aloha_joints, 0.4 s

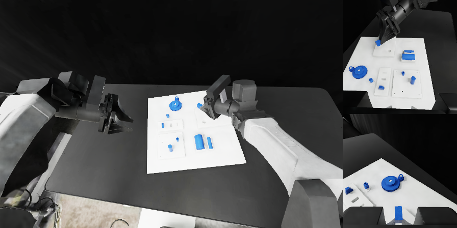R joints 9 125 92 1 -40 -22, 547 -63 89, 54 74 -40, 81 -59 0, 9. L joints 7 111 106 -78 56 80, 395 184 188, 18 -81 -55, -97 -22 1, 31. Camera 188 -39 598, 53 17 -83, 13 -98 -12
[0.129, 1.930, 1.856, -1.357, 0.978, 1.399, 0.43, 0.157, 2.185, 1.604, 0.024, -0.701, -0.376, 0.12]

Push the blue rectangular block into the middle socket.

[-0.018, 2.045, 2.039, -1.461, 0.981, 1.416, 0.43, 0.197, 2.104, 1.594, -0.192, -0.896, -0.581, 0.00]
